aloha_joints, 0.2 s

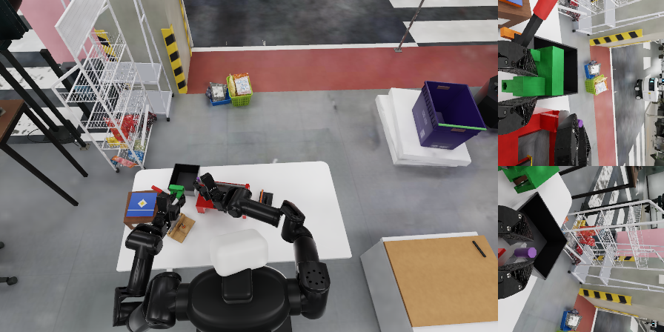R joints -65 -5 80 -73 -73 18 -32, 616 209 194, 74 51 -43, 57 -82 0, 27. L joints 5 34 12 -128 45 56 8, 529 299 190, 87 -17 -47, -19 -98 0, 26. Camera -113 -26 1424, 55 -2 -84, -4 -100 0
[0.087, 0.592, 0.202, -2.241, 0.784, 0.974, 0.131, 0.28, -1.139, -0.088, 1.394, -1.280, -1.272, 0.323, -0.566, 0.29]

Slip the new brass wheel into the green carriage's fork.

[0.087, 0.592, 0.202, -2.241, 0.784, 0.974, 0.131, 0.17, -1.135, -0.144, 1.390, -1.380, -1.292, 0.345, -0.610, 0.30]
